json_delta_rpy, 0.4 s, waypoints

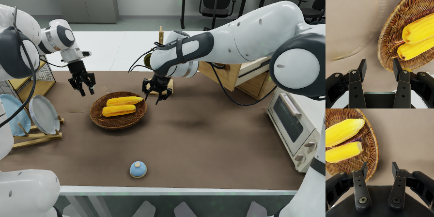R 512 72 108, 0 36 -93, -12 -93 -36, 52. L 575 401 99, -35 -27 -90, -12 -94 32, 51. Camera -191 6 671, 75 1 -66, 2 -100 0

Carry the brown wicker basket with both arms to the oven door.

{"right": {"position": {"x": 2.5, "y": 34.9, "z": -73.8}, "rotation": {"roll": 0.5, "pitch": -0.2, "yaw": -1.1}}, "left": {"position": {"x": -21.8, "y": -24.7, "z": -66.6}, "rotation": {"roll": -1.2, "pitch": -0.7, "yaw": -0.5}}}
